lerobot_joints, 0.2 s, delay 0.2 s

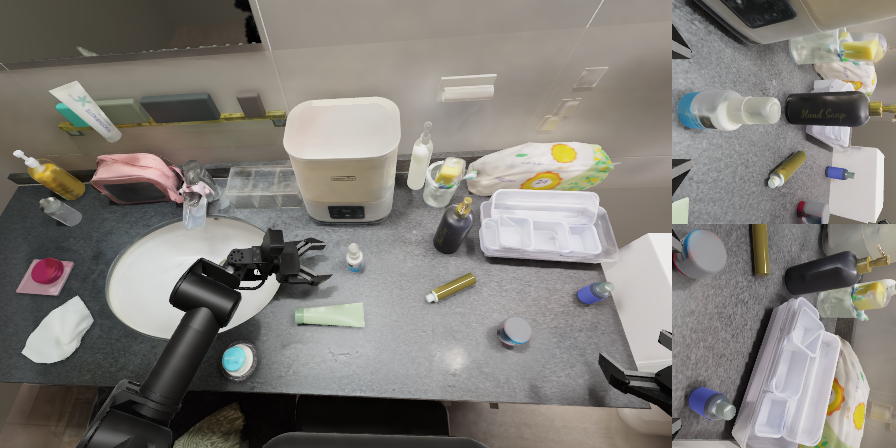R joints 37 -8 -54 -141 -4 44 67, 252 -435 162, 75 28 -60, 36 -93 1, 107. L joints -6 35 -17 -99 12 13 -58, 425 113 73, 23 -87 -42, -97 -26 0, 72. Camera 153 3 792, 46 11 -88, 6 -99 -10
{"right_j1.pos": 36.8, "right_j2.pos": -8.0, "right_j3.pos": -54.3, "right_j4.pos": -141.1, "right_j5.pos": -4.0, "right_j6.pos": 44.1, "right_j7.pos": 66.9, "right_grip.pos": 100, "left_j1.pos": -6.0, "left_j2.pos": 35.1, "left_j3.pos": -17.2, "left_j4.pos": -99.2, "left_j5.pos": 12.3, "left_j6.pos": 13.4, "left_j7.pos": -58.1, "left_grip.pos": 67}

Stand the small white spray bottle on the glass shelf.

{"right_j1.pos": 36.8, "right_j2.pos": -8.0, "right_j3.pos": -54.3, "right_j4.pos": -141.1, "right_j5.pos": -4.0, "right_j6.pos": 44.1, "right_j7.pos": 66.9, "right_grip.pos": 100, "left_j1.pos": -10.5, "left_j2.pos": 28.5, "left_j3.pos": -22.6, "left_j4.pos": -92.7, "left_j5.pos": 7.6, "left_j6.pos": 12.3, "left_j7.pos": -55.5, "left_grip.pos": 68}
